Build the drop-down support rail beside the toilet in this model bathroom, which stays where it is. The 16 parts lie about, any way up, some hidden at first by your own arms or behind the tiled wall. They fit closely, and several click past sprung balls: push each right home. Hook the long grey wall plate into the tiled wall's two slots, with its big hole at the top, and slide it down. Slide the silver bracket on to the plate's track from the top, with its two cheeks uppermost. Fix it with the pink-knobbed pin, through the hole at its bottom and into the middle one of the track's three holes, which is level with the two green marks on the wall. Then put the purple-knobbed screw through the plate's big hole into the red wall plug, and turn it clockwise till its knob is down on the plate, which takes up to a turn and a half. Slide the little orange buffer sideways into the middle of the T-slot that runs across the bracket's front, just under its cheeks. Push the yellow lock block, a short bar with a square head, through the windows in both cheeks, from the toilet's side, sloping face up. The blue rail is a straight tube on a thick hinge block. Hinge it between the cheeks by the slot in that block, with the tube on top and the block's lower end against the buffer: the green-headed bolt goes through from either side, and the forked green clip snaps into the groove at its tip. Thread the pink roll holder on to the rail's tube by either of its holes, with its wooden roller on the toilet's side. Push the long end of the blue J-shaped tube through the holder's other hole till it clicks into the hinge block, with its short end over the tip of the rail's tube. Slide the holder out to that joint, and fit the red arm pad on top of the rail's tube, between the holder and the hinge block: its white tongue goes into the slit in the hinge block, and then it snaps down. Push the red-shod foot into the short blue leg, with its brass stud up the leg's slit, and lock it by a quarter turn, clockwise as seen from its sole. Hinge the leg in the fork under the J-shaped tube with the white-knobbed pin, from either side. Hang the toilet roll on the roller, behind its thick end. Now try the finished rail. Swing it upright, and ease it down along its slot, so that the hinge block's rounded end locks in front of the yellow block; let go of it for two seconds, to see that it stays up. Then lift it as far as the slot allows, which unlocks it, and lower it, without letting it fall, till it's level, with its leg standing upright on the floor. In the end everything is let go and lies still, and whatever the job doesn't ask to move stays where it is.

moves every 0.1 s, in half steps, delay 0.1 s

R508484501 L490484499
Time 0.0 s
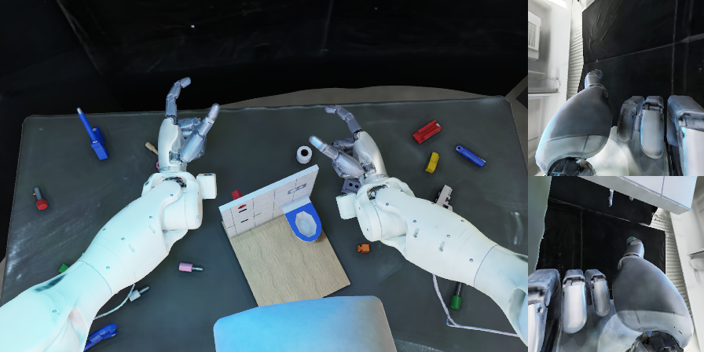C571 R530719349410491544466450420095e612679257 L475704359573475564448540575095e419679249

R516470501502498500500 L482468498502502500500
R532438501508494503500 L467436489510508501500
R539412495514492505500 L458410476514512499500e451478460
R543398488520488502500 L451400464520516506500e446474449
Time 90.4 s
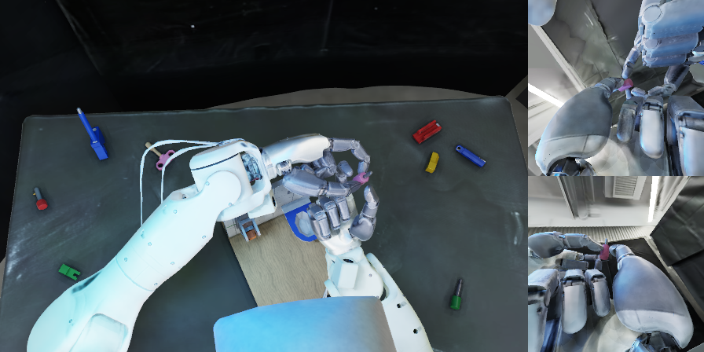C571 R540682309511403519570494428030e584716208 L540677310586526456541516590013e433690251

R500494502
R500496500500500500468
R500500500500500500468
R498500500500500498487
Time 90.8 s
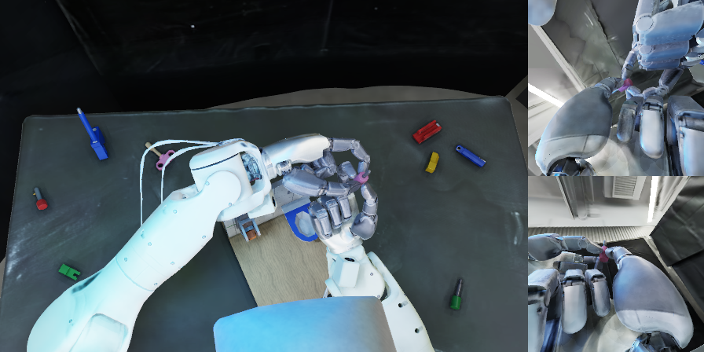C571 R541681310511403519569494428016e584716208 L540677310586526456541516590013e433690251

R498500500500500498487
R498500500500500500487
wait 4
L500498500500500500519
L500498500500500500519
L500500500500500500515
R504500500500502500488
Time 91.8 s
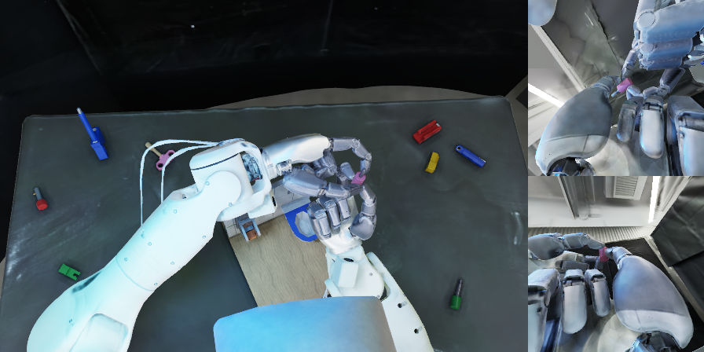C571 R540681310511402519570493428015e584716208 L540677310586526456541516590026e433690251

R504500500500502500488
R502500500500500500488
hold
hold
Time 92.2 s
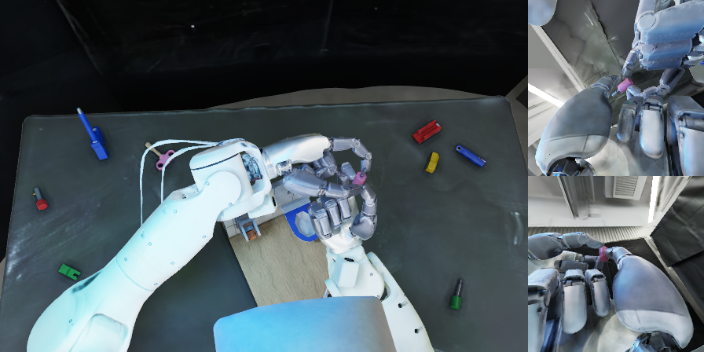C571 R540681310511402519569493428015e584716208 L540677310586526456541516590027e433690251

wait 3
L492498503
L483494509
L471490513
L462488519
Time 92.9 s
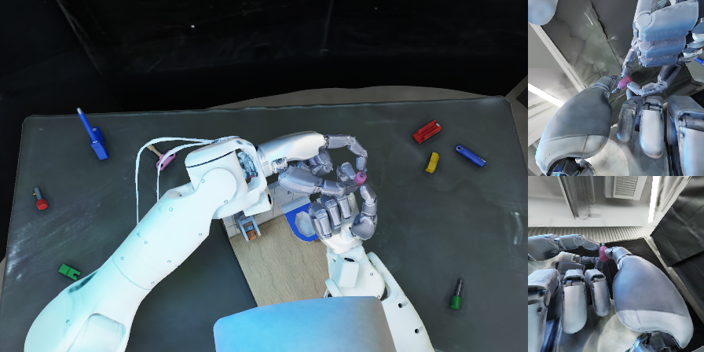C571 R540681310511402519569493428015e584716208 L538677311586526456541516590027e432689251

L477492512
L494496501
hold
hold
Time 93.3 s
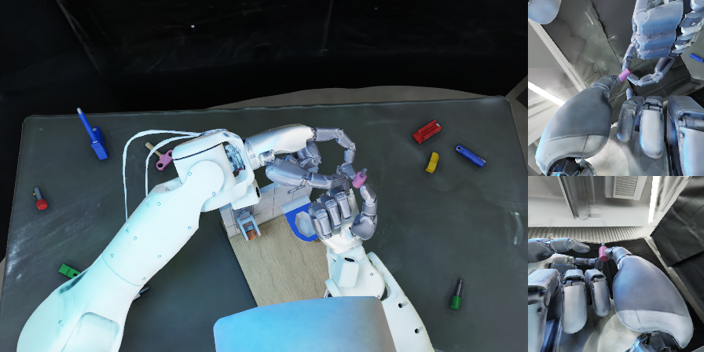C571 R540681310511402519569493428015e585716208 L534675313586526457540516590027e430688251

hold
R498500502498494496490
R496500504495488490490
R486528495487474483490
R477556488480460476490
R478576478470458477490
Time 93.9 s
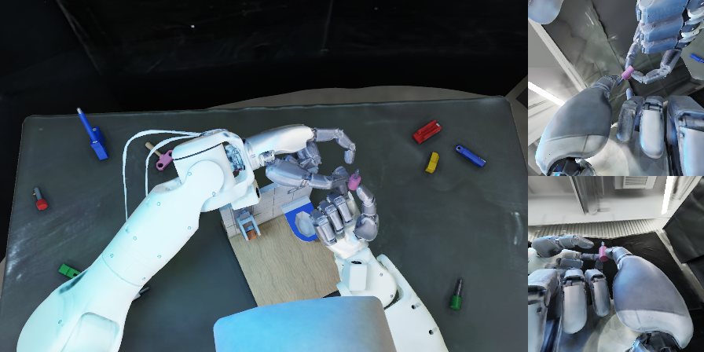C571 R538684309498404526578482440014e593714207 L534675313586526456541516590027e430688251

R479588470466458479490
R481594462459460482490
R486594459453466486490
R486590455449472491490
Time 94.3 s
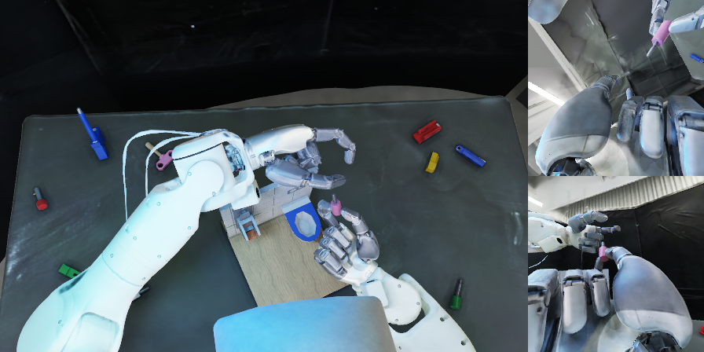C571 R534703302474416548587458475014e607707204 L534675313586526456541516590027e430688251

R488588455446476495490e549464486
R484584454444482497490e539468489
R482580456444486499490
R476576458442488501490
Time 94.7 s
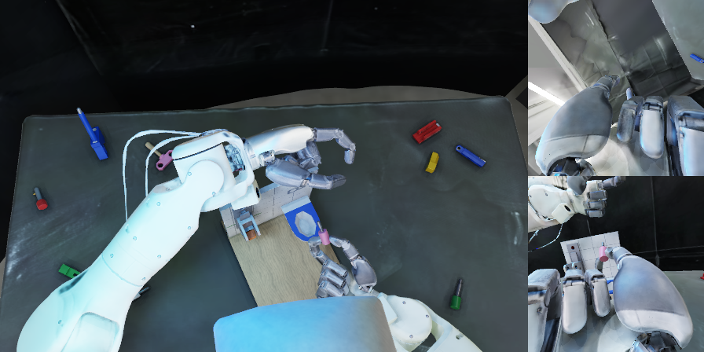C571 R530722293462442572588453509014e616701200 L534675313586526456541516590027e430688251

R469572459442490503490
R459564464441494505490
R449558467441494507490
R430544480443492511490
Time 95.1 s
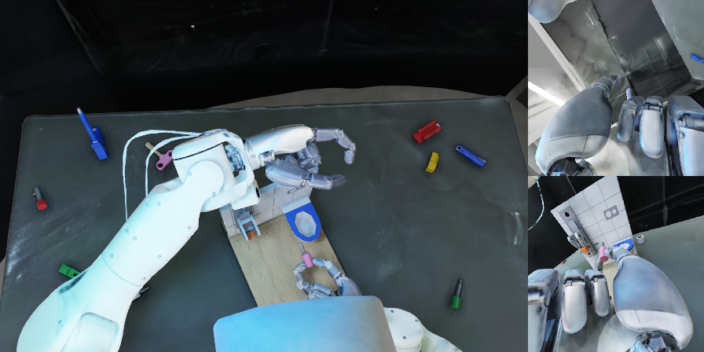C571 R523737285458478588588465533014e615701198 L534675313586526456541516590027e430688251

R412534494445492513490
R412510518459492512490
R418492537473492514490e438540545
R445488535487496509490
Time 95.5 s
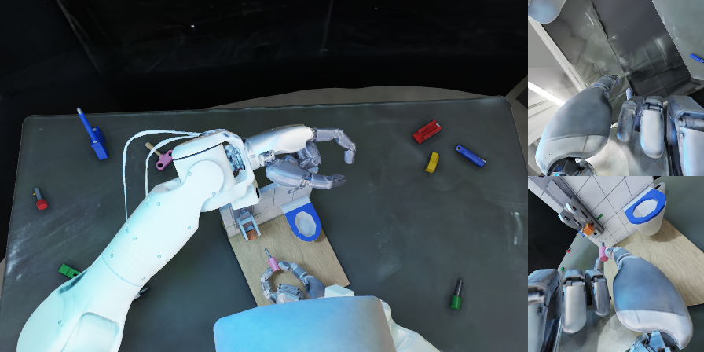C571 R506742286453506588587488548014e605708201 L534675313586526456541516590027e430688251

R470488525
R487494513
R496498504
hold
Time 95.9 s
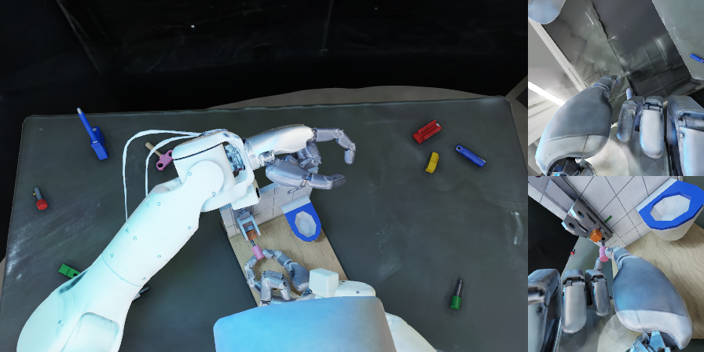C571 R500740290452507587587492549014e599712206 L534675313586526456541516590027e430688251

hold
R498500502502504502490
R497500506504508502490
R498500504e500500504 Le502500500
R498500504502504500490
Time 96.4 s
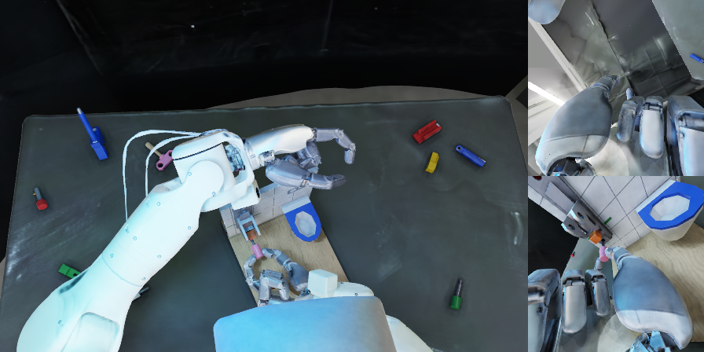C571 R499740291454506589588492546014e598712205 L534675313586526456541516590027e430688251

Re507498511 Le502500500
R500500502502504500490
hold
hold
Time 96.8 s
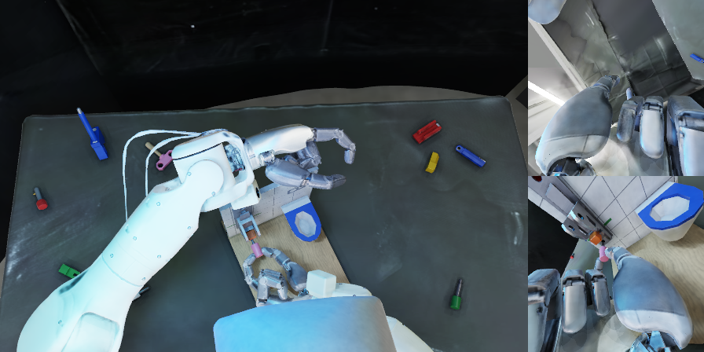C571 R499740291456505590589491544014e599712207 L534675313586526456541516590027e430688251

hold
hold
hold
Re507498509 Le502500500
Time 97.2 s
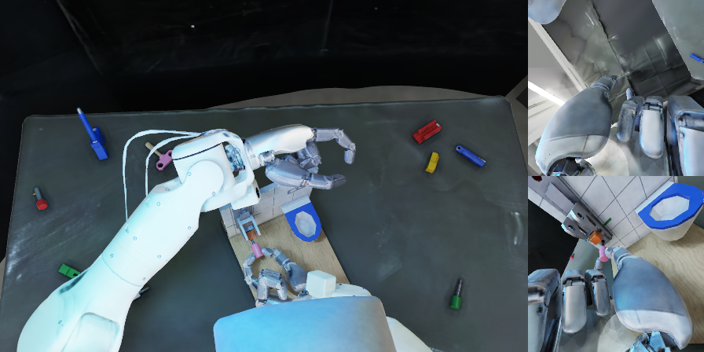C571 R499740291456505590589491544014e599712207 L534675313586526456541516590027e430688251

R500500502502502498490
hold
hold
hold
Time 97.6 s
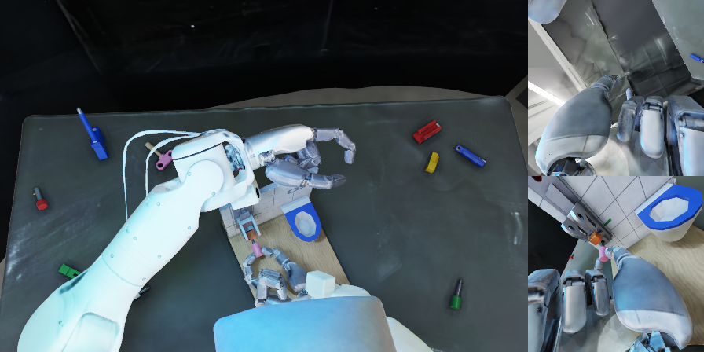C571 R499740292457504590590490543014e599711207 L534675313586526456541516590027e430688251

hold
R498500504
R497500506
R495500508
R495500508
R498500504
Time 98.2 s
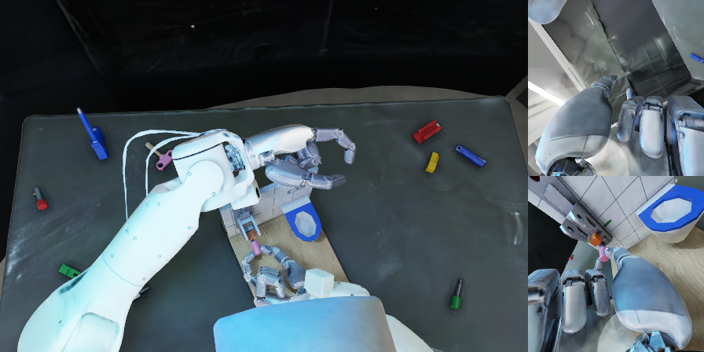C571 R499740293457504590590490543014e599712208 L534675313586526456541516590027e430688251

hold
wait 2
R495500506
R493500511498500498490
R495494508
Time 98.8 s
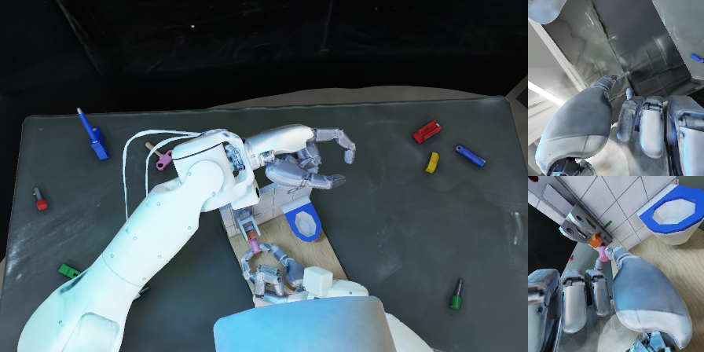C571 R498740294457504590590490543014e598712209 L534675313586526456541516590027e430688251

R498488502
R500484500
R500484500
R500490500
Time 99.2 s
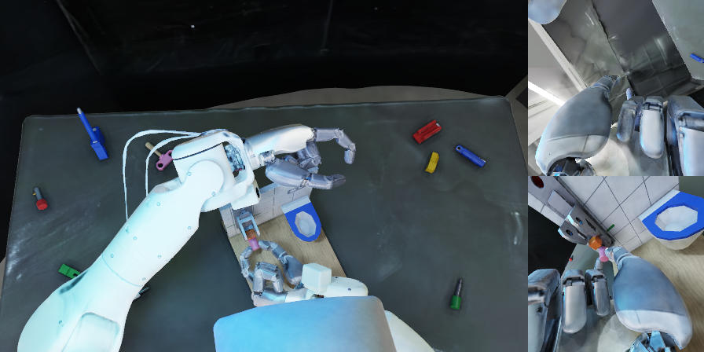C571 R498738295457505590590490543014e597712210 L534675313586526456541516590027e430688251

R500492500
R500494500
hold
hold
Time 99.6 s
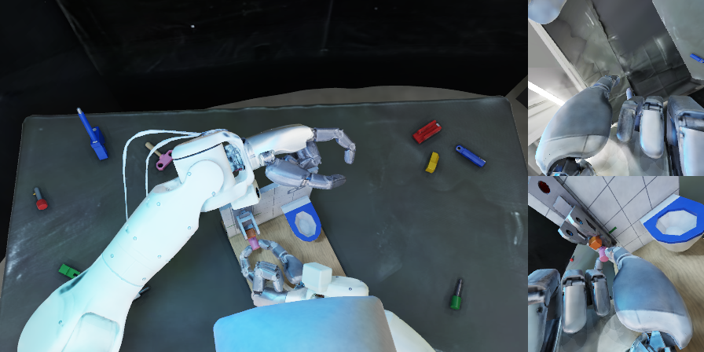C571 R498737295457505590590490543014e597712210 L534675313586526456541516590027e430688251

hold
R498500502
R497500506
R495500508
R495500506
R498500504
hold
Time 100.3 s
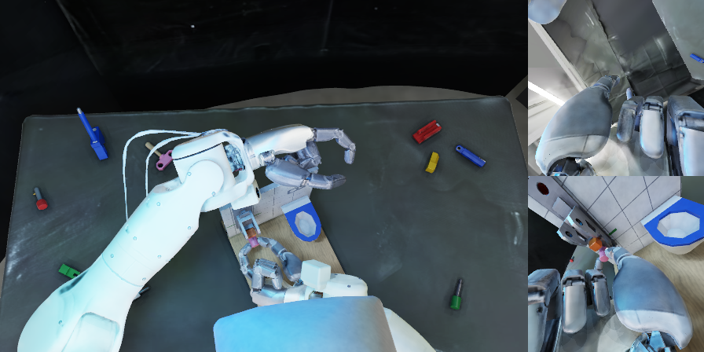C571 R497737296457505590590490543014e597712210 L534675313586526456541516590027e430688251

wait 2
R498498504
R497498510
R497498510
R497498508
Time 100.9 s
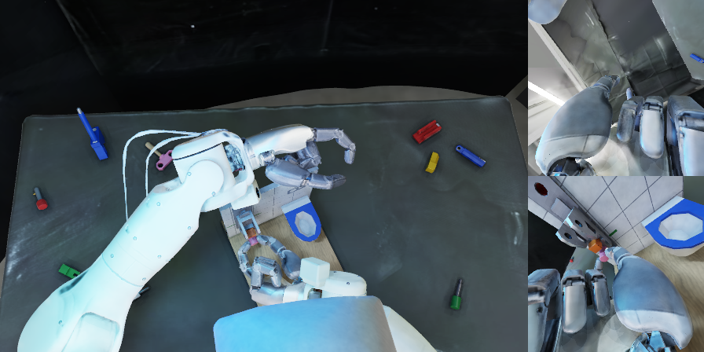C571 R497737297457505590590490543014e596713211 L534675313586526456541516590027e430688251

R500498504
hold
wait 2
R500498502502502500518
R500498502502502500518
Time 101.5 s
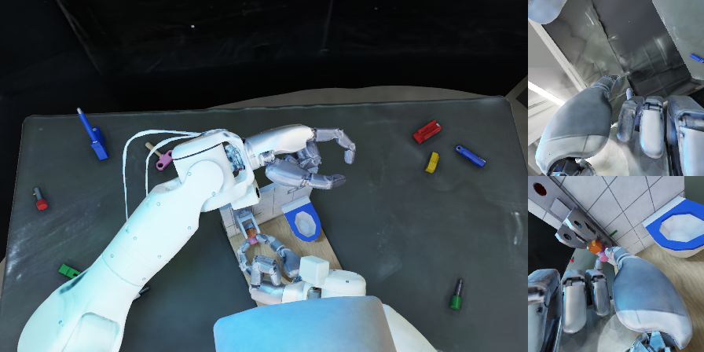C571 R496737298457505590590490543015e596713212 L534675313586526456541516590027e430688251

R500498502502500500514
hold
hold
hold
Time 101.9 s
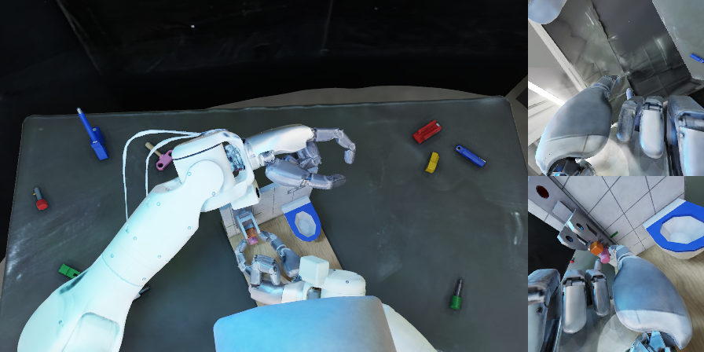C571 R496736298457504590590489543028e596713211 L534675313586526456541516590027e430688250

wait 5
R505500492 L486490501496500496500
R510500483 L470478501493498493500
R515498469 L438466499478494480500
R510498479e521492494 L454478498481496484500e472502475
R503502494e517492514 L486500501e491498493
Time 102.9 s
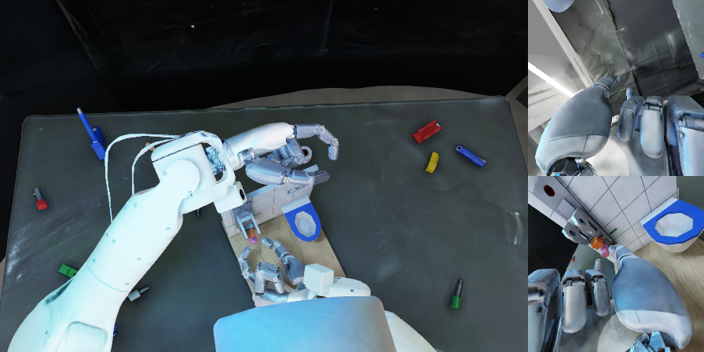C571 R498736294457504590590489543028e599712209 L526670313589514456541521589027e425689247

R510500483 L460478497481496484500
R524490478505502494500 L420466497461490466500
R517492487505502494500e522488498 L446486501474490480500e471506463
R518490496505502494500 L448488501474492480500
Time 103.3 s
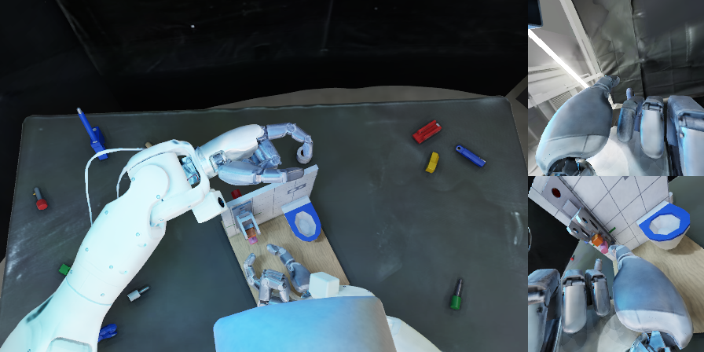C571 R501735291458503591590487542028e604709209 L516666312591494459541530586028e420689240

R551476517524506482500 L421478503457488466500
R577468539541512469500 L411488508449484463500
R580462551545512466500 L413496512449484465500
R577458557547512466500 L414502519449484467500
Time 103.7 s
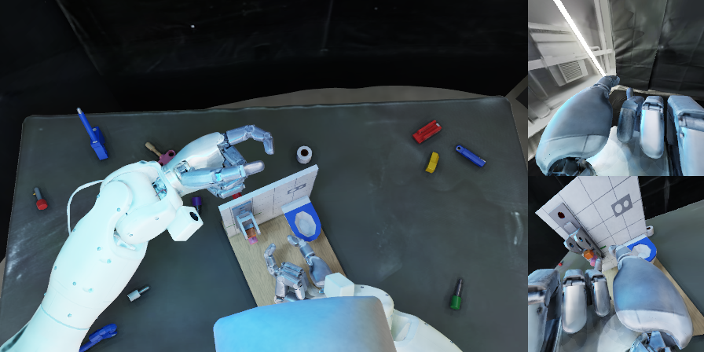C571 R513729296463490592588465532028e611705210 L500663314588461475543547578028e413689229

R573448559551510464500 L416510521449484467500
R567442558551510464500 L418518523449482467500
R564436554551510466500 L419528525448480469505
R558432547551508468500 L421536525448482471505
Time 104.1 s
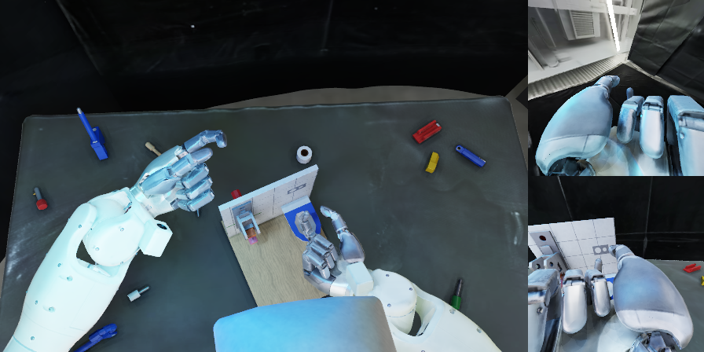C571 R528718308464465586576435505028e619698214 L481665318576435507548562562028e406687218

R553426541551506468500 L423544525446482471500
R549424538553504467500 L423552525446480471500
R542420530553502467500 L426562522446480471500
R536420523553502467500 L428566518446480471500
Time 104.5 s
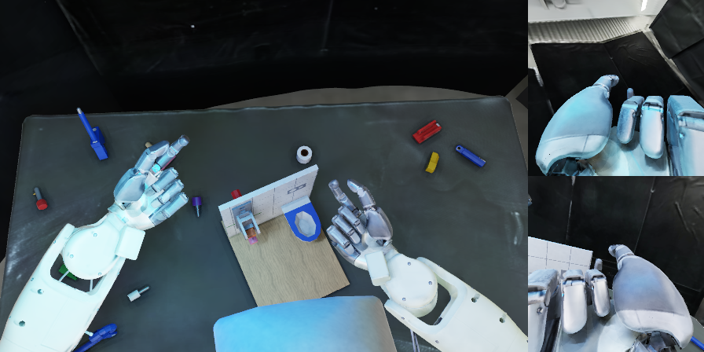C571 R539701317455443569557422474028e625691219 L465675324557430544556572542031e402683209

R531420517553502467500 L433574514446480473500
R525422512551500466500 L435580510446480473500
R520426506551498466500 L440586503446478471500
R518430500551498464500 L444590499446478471500
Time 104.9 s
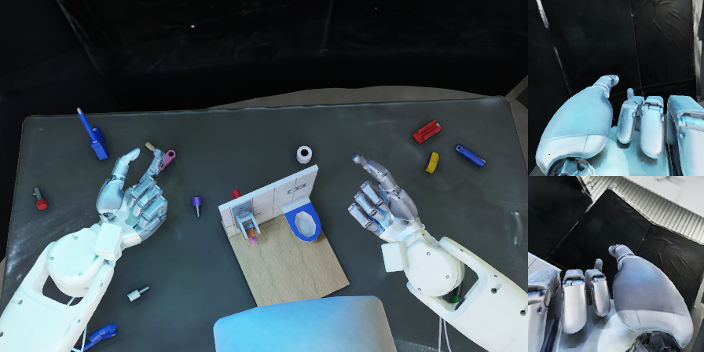C571 R544685319439434544538427443028e630684222 L450692326533445577567571521031e400679204

R512436495549496462500 L451594492446482471500
R509440491549496462500 L455596486448482471500
R507448489549494462500 L466598481448482469500
R507454487548494462500 L474598478449484467500
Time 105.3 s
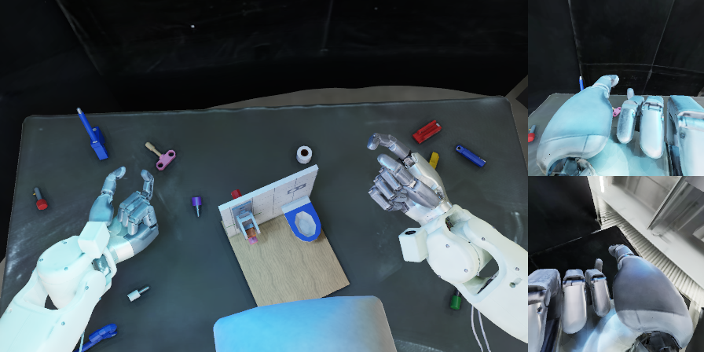C571 R547671318420443517522445419028e634676224 L440712324512476596580560505031e400679201

R505462486546494460500 L486596475449486465500
R505470484544494458500 L496596472449486463500
R507478487542494456500 L517592471451490460500
R509484489542494454500 L531586473454492458500
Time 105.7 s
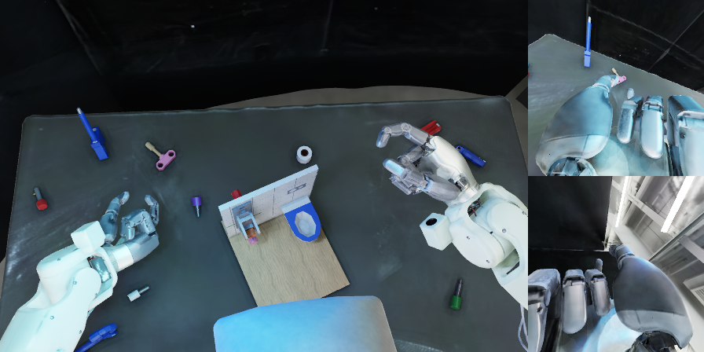C571 R548664314405469497513471405028e637668225 L439733318500513599593535496031e403684200

R515492491540494453500 L556578481456498456500
R519500492538494453500 L577574489458502452500
R524506496536496451500 L586554508469506461500e531538553
R528512500535498449500 L588536524478510472500e529526563
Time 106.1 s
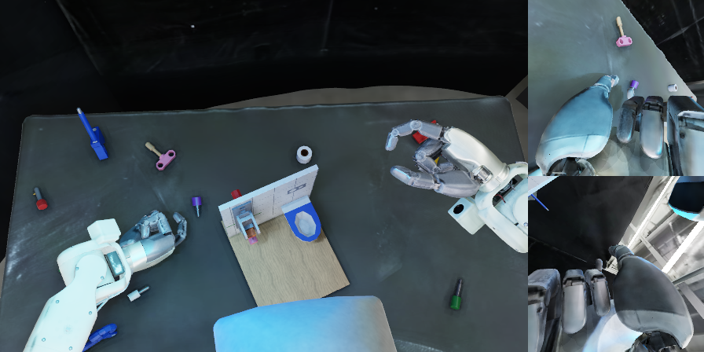C571 R551664312401507489511496401028e639660224 L452750314508543590600501490031e409693205

R536518505533498447500 L560516527489508485500
R543524510531500446500 L536508523497504494500
R547532512526500452500 L515504511
R547538512522500456500 L506500503e487482515
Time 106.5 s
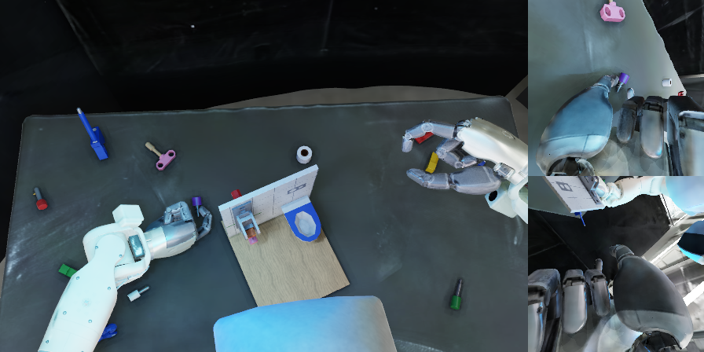C571 R559669314412548494514515402028e640654222 L463754318517549586599489487031e414697214

R530536507514500473500 Le481476514
R512532501507500491500 L496498502
R504518498
R502504498
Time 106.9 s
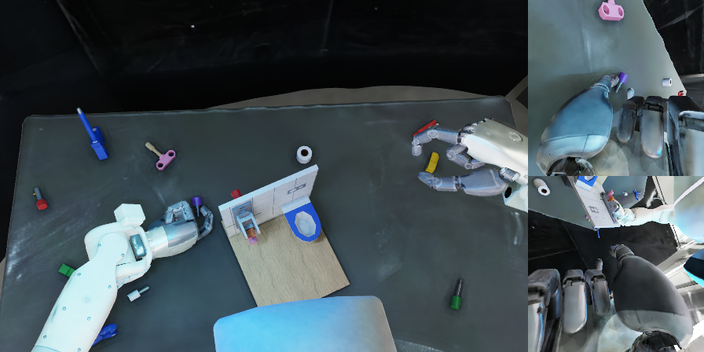C571 R564676315422562499517521404028e641652221 L463754319517549586598489486031e412695216

hold
hold
hold
hold
